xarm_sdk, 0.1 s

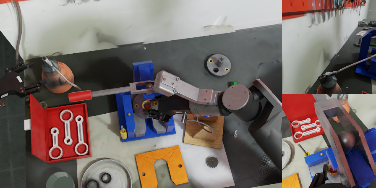R 443 -45 118, 31 71 -64, 92 -40 0, 28. L 580 254 122, 46 -82 -33, -88 -48 -1, 59. Camera 170 21 918, 36 -6 -93, -15 -99 0
right.set_servo_cartesian([443.5, -44.5, 118.0, -179.9, -50.4, 66.3])
right.set_gripper_position(333)
left.set_servo_cartesian([579.5, 254.5, 122.1, -177.7, -70.8, -63.3])
left.set_gripper_position(718)

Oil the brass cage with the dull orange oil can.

right.set_servo_cartesian([442.9, -44.5, 115.0, -179.9, -50.3, 65.9])
right.set_gripper_position(186)
left.set_servo_cartesian([579.5, 254.4, 122.0, -177.8, -70.8, -63.2])
left.set_gripper_position(726)
